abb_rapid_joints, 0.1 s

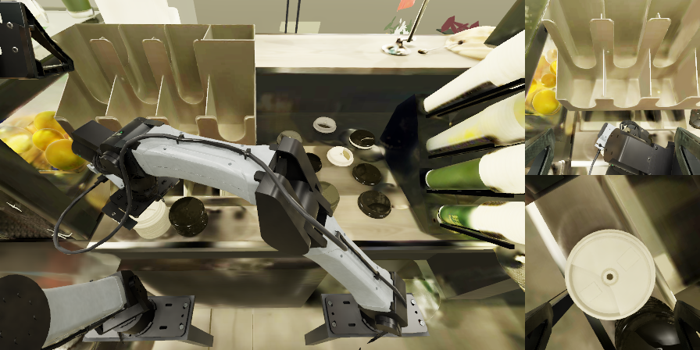R joints 68 137 133 -62 2 6, 213 268 112, 19 35 -92, 88 -47 0, 98. L joints 28 69 121 -93 21 18, 206 289 439, 79 1 -61, 1 -100 0, 98. Camera -74 -3 548, 66 -2 -75, -1 -100 1
T_ROB_R: MoveAbsJ [68.3,137.3,133.3,-62.5,2.3,5.6], vmax, fine, tool0;
T_ROB_R: g_MoveTo 97.8;
T_ROB_L: MoveAbsJ [27.9,68.7,120.7,-92.9,21.5,17.5], vmax, fine, tool0;
T_ROB_L: g_MoveTo 98.2;

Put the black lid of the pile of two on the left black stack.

T_ROB_R: MoveAbsJ [65.7,115.1,103.0,-52.2,0.7,3.5], vmax, fine, tool0;
T_ROB_R: g_MoveTo 98.2;
